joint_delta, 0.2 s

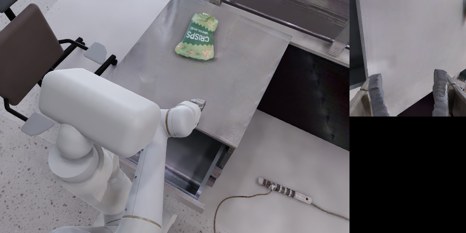R joints -47 -12 66 105 -12 44 -63, 397 -125 68, 63 -8 -77, 77 5 63, 69. Camera -32 -256 970, 37 20 -91, 48 -88 0

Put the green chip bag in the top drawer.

R503509525515457431552491
